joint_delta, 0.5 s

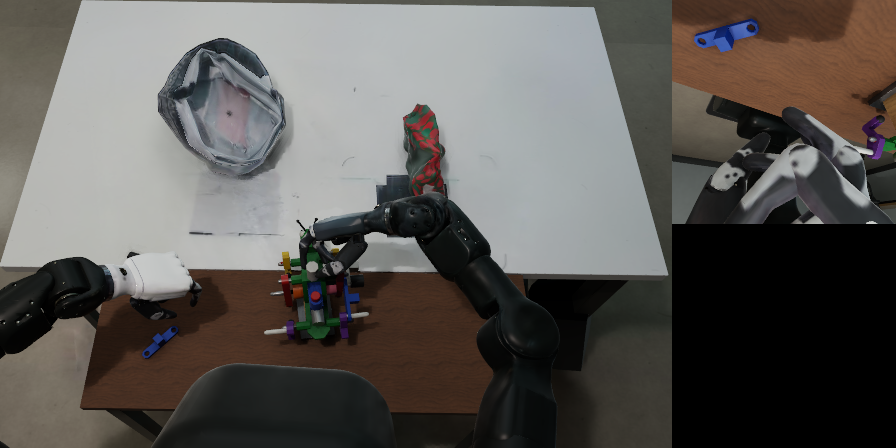R joints -72 -24 56 39 24 -15 54, 452 17 175, -79 57 -23, 57 82 3, 19, tips -74 91 151, -80 134 160, -83 101 130, -110 121 131, -96 103 84. L joints -59 70 -65 -8 7 -18 -25, 392 233 128, -45 -35 -82, 58 -82 3, 27, tips 65 98 154, 69 146 160, 74 111 130, 101 133 132, 88 112 84. Camera 28 -40 1102, 49 2 -87, 5 -100 1

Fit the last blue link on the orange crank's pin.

R499500503502499503504481t500499500i500500500r500500500 L536533476306725715475499t500500500i500499500m500500500
